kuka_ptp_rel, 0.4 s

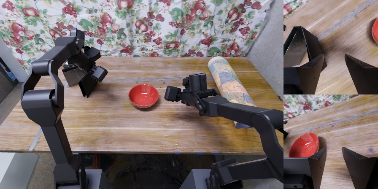R joints 15 76 36 4 0 22, 363 -155 123, 78 20 -59, 2 -95 -30, 33. L joints 4 109 98 -51 9 37, 468 256 170, 46 -12 -88, -54 -83 -17, 45. Camera -142 15 651, 69 1 -72, 0 -100 -1

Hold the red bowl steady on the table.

R: PTP_REL {A1 8.79, A2 16.42, A3 3.90, A4 19.13, A5 6.50, A6 3.21}
R: GRIP(34.5)
L: PTP_REL {A1 6.88, A2 11.16, A3 15.37, A4 -4.18, A5 1.98, A6 -13.91}
L: GRIP(51.3)
